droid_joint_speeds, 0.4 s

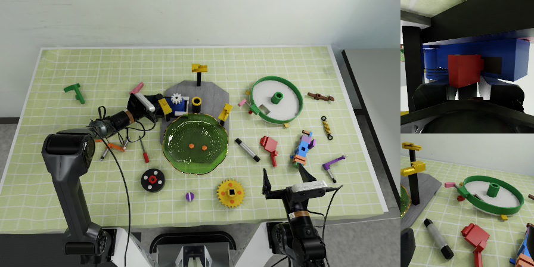R joints 1 -1 2 3 16 -10, 181 -283 161, 97 4 -24, 8 -99 14, 102. L joints -1 129 -65 58 -58 -28, 497 116 72, 63 -74 -25, 76 65 0, 26. Camera -3 1 868, 41 -4 -91, -4 -100 3

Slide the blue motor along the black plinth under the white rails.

[0.00, 0.00, 0.00, 0.00, 0.00, 0.00, 0.00, -0.05, -0.01, 0.00, -0.01, 0.00, 0.03, 1.00]
